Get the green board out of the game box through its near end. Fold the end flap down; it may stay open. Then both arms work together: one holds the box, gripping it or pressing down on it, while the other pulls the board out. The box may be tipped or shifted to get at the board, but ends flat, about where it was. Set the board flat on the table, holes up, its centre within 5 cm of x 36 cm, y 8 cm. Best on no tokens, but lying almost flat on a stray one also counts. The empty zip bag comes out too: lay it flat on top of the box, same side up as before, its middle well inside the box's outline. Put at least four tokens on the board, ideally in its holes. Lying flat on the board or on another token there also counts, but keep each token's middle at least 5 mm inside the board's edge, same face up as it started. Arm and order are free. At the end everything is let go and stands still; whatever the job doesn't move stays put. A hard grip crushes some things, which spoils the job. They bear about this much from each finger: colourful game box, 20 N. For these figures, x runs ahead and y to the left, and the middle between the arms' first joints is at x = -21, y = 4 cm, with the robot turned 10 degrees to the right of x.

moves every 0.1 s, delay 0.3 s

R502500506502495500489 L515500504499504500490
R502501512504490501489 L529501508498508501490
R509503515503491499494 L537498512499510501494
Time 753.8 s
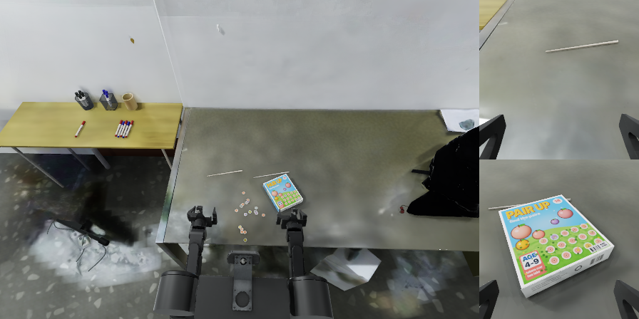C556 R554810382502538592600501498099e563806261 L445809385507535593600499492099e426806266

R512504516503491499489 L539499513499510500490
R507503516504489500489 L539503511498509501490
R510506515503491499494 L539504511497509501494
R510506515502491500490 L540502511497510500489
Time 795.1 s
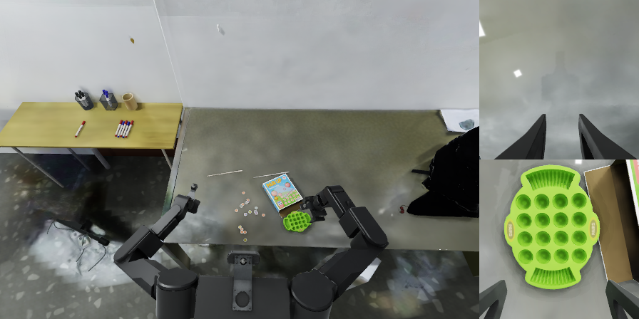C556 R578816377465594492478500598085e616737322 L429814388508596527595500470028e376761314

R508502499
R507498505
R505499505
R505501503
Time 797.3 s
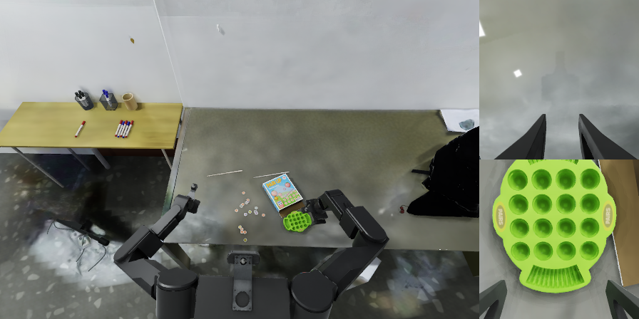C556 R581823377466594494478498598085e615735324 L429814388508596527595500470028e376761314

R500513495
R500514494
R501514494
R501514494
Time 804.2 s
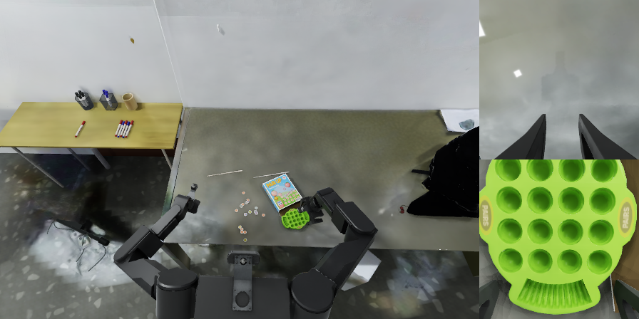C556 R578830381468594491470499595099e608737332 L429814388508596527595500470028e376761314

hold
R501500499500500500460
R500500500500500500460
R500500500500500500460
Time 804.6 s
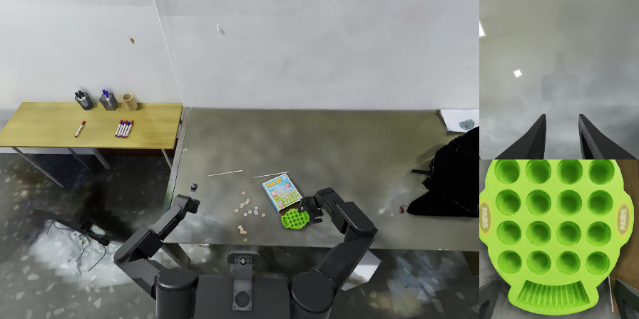C556 R578830381467594491470499596099e608737332 L429814388508596527595500470028e376761314

R500501499500500500460
R500501499500500500460
R501501499500500500460
hold
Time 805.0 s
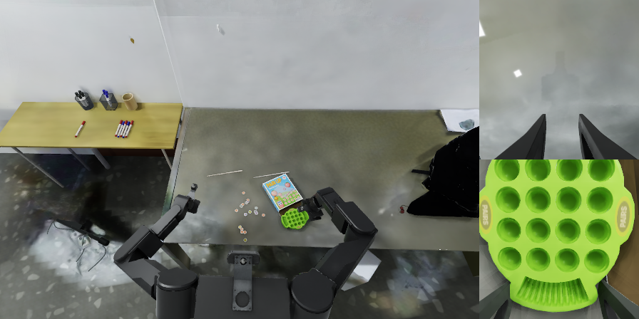C556 R578829381467594491471499596071e608737332 L429814388508596527595500470028e376761314

hold
hold
hold
hold
R501501499
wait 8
R501480499
R501459499
R491444506502501501490
R476438519506503502490
R460457520505504504490
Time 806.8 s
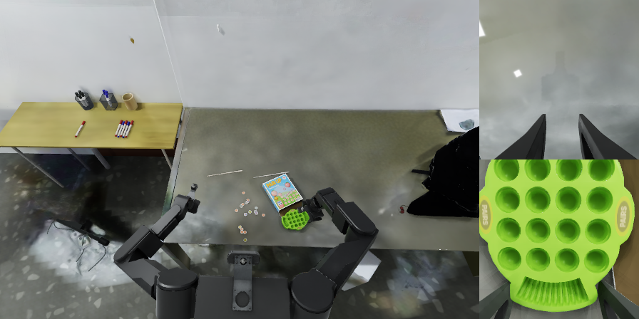C556 R578829380468594490471501596071e608737331 L429814388508596527595500470028e376761314

R456479515503505503490e493501507
R459491513502506502465e489501511
R459496510501504500465
R458493511501506501465
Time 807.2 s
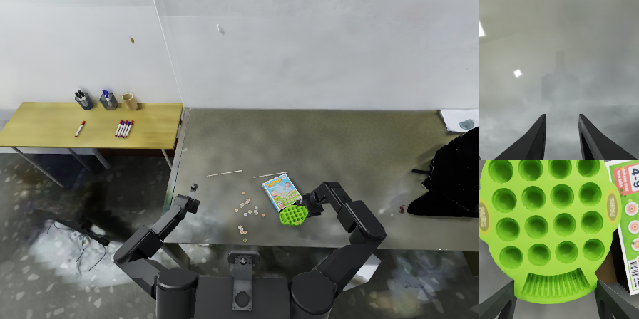C556 R574813380468594492478501598066e613732327 L429814388508596527595500470028e376761314

R459493511502505501490
R456494509502504501490
R452493507501504502490
R453493506501503502490
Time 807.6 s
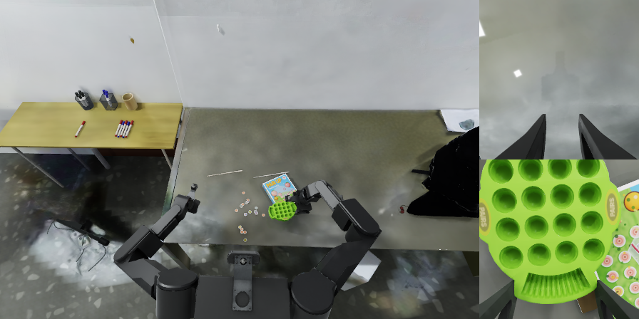C556 R560812385467594497493501600066e609734331 L429814388508596527595500470028e376761314

R452493506501503502490
R452493506501504502490
R453493505501503502490
R452493504501503503490
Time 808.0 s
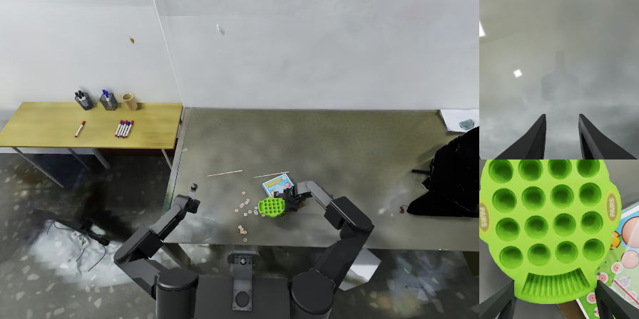C556 R547812389467595502505500600066e604735335 L429814388508596527595500470028e376761314

R451493505501504503490
R453492504501504502490
R450491504502504503490e477514510
R449489505502504503490e476515510
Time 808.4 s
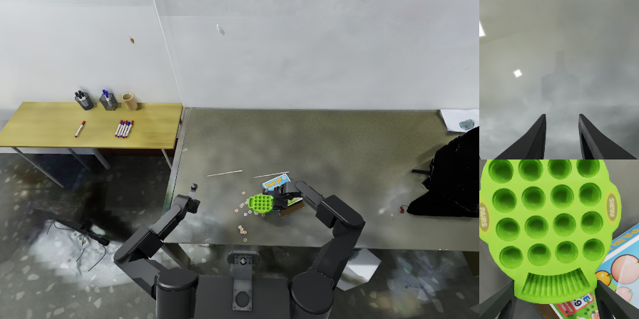C556 R534813392468595505516500599066e598738339 L429814388508596527595500470028e376761314

R450490505501504504490
R449488506501504504490
R451488508502505503490
R454489508502505503490
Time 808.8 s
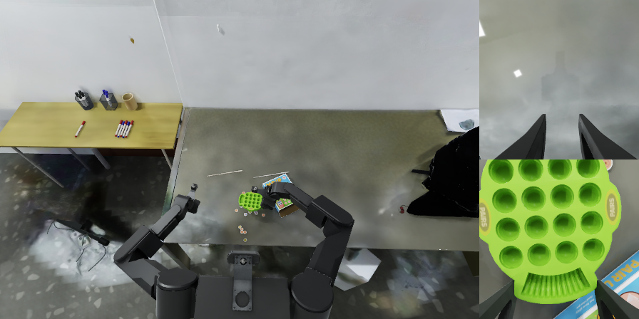C556 R520814394470595508527500596066e591744343 L429814388508596527595500470028e376761314

R453490507501505503490
R454490508501507503490
R456490509501507503490
R456491509501506502490
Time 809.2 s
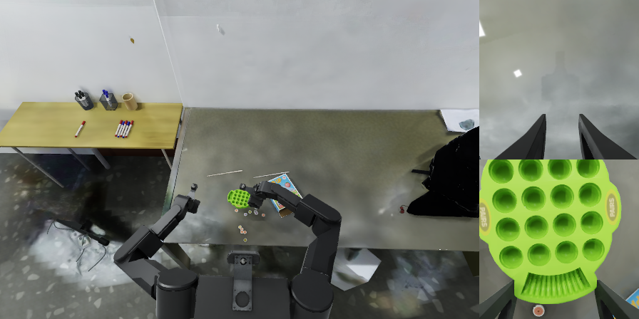C556 R505813396470595512536500593066e581747347 L429814388508596527595500470028e376761314

R456492511501507502490
R457492510502507502490e463510505
R463503509502505502490e466513501
R468514506500505503490
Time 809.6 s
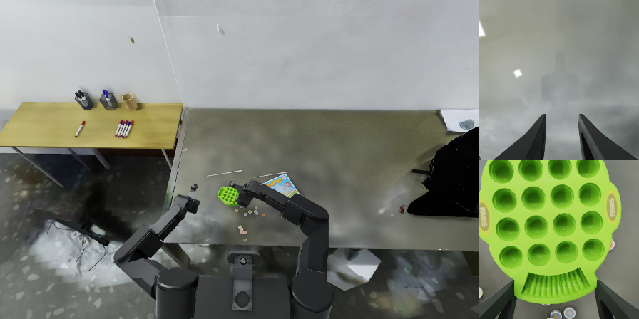C556 R491813399471594515546500589066e570750350 L429814388508596527595500470028e376761314

R482511507500504501490
R490510506
R494511507
R495513504
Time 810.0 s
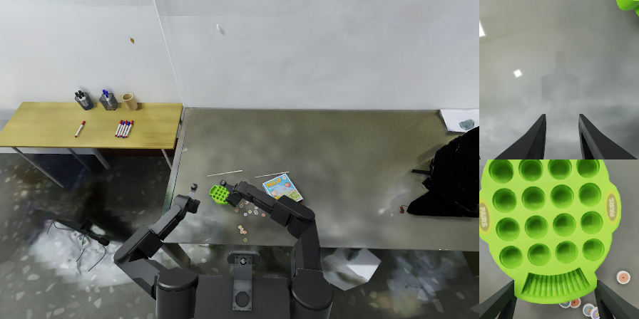C556 R480817400471594517553501585066e559755351 L429814388508596527595500470028e376761314

R493512501
R492507503
R492503504
R492502504
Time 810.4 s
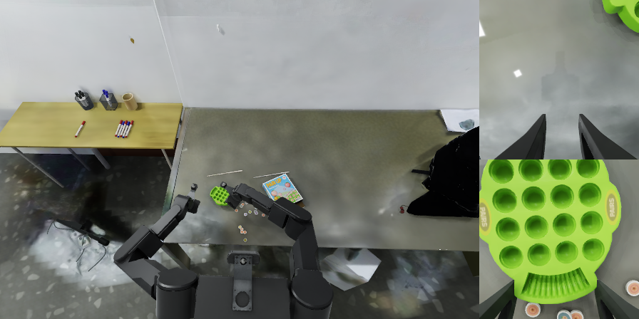C556 R480824401471594518555501584066e556757350 L429814388508596527595500470028e376761314

R491502503
R491500503
R492501502
R493503502
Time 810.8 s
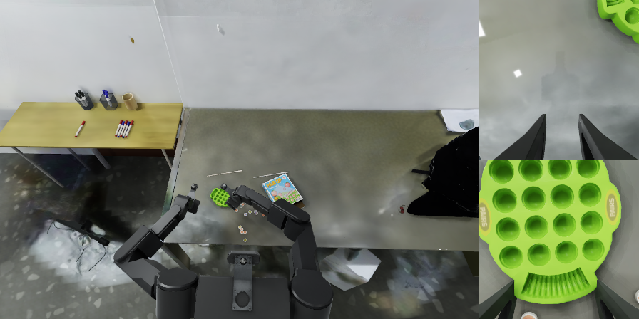C556 R480828402471594518555501584066e555759350 L429814388508596527595500470028e376761314

R494504501
R495503500
R496503499
R496503499
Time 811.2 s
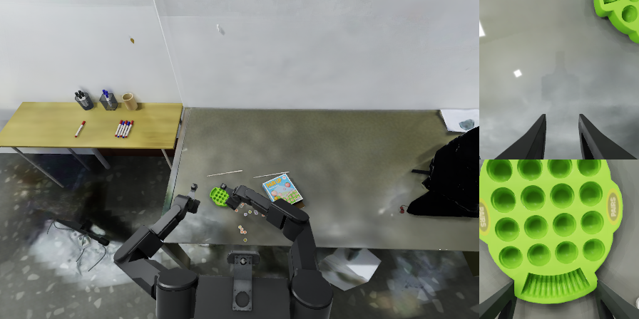C556 R479828402470594519555500584066e554759350 L429814388508596527595500470028e376761314

R496503499
R496503499
R497503499
R497503499
R497503499
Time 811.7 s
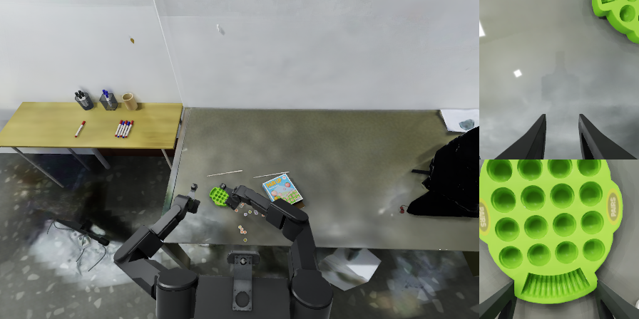C556 R479828403470594519554500584066e553759350 L429814388508596527595500470028e376761314

R497503499
R497503499
R497503499
R498503499
R498503499
R498503498
R498503498
R498503498500499499521
R498503499500499499521
R497502499500499500519
R495495502
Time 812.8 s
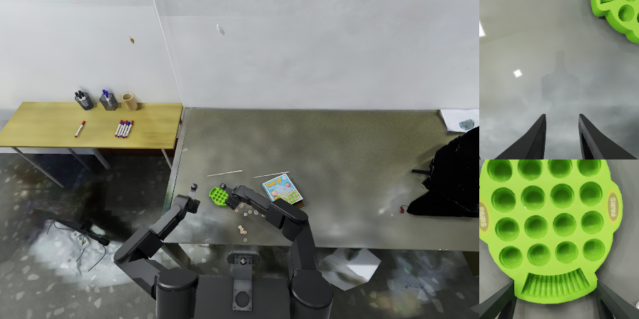C556 R478828403470593519554500584066e553759350 L429814388508596527595500470028e376761314

R500500500500500500500
R500500500
hold
hold
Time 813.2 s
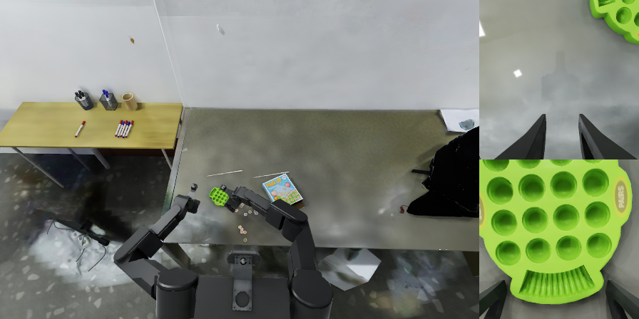C556 R479831402472594518554500584085e553759350 L429814388508596527595500470028e376761314

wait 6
R499485500
R499470500
R500457501
R503450505503498503500
R520456510504502503500 Le497492504
R532467507504506503500 Le497491504
R536477502503506503500e542503490 L498499499
